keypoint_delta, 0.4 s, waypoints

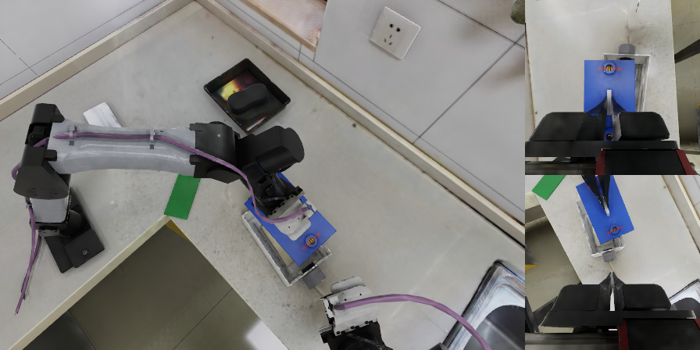R 128 542 -23, -17 64 75, 94 -12 31, 2. L 60 592 148, 57 67 -48, -74 18 -65, 8. Camera 725, 0 92 38, 100 0 0

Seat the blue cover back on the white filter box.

R500500500504500501495501499 L498505489497501499487504487
